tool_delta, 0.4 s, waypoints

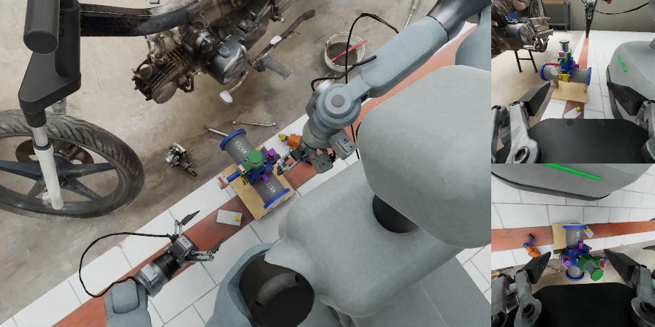R 126 1063 266, -26 94 -21, -75 -33 -57, 100. L -93 1093 111, 67 31 68, 72 -4 -69, 101. Camera 1376, 0 97 25, 100 0 0

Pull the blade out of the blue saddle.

R500500498500500500501 L502497499501501500501
